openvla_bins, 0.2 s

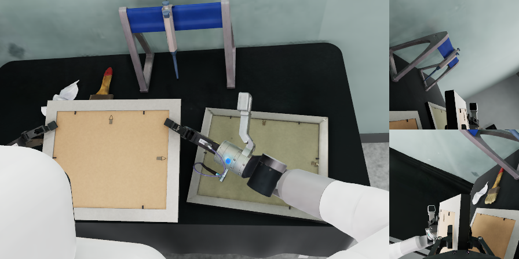R -53 -12 840, -83 -45 33, 32 12 94, 21. L -356 -6 870, 85 -51 12, 7 -12 -99, 19. Camera 875, -14 -51 -85

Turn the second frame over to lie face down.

119 130 146 120 142 137 0 119 129 148 118 118 125 0
